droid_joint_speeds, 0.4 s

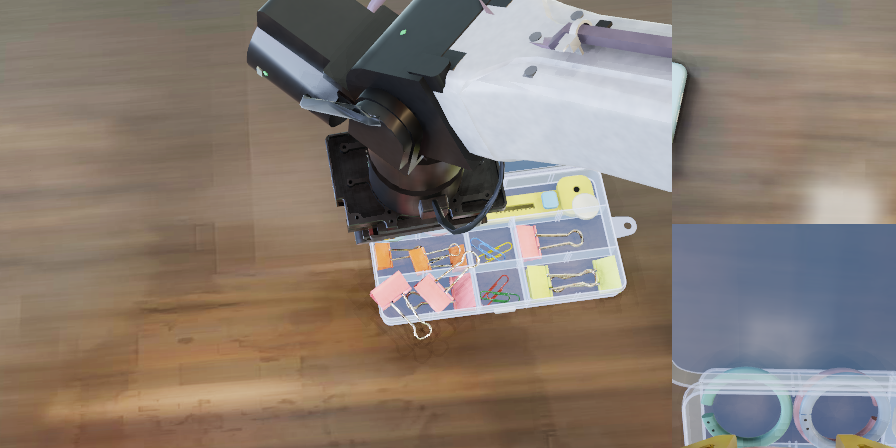R joints 47 118 84 -50 7 42, 287 -26 33, 14 -1 -99, 9 -100 2, 28. L joints 14 76 97 -84 7 12, 270 354 321, 48 -1 -88, -1 -100 1, 94. Camera 12 17 707, 37 1 -93, -7 -100 -4

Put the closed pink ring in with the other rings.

[0.00, 0.00, -0.01, 0.00, 0.00, 0.00, 0.73, 0.00, 0.00, 0.00, 0.00, 0.00, 0.00, 0.00]
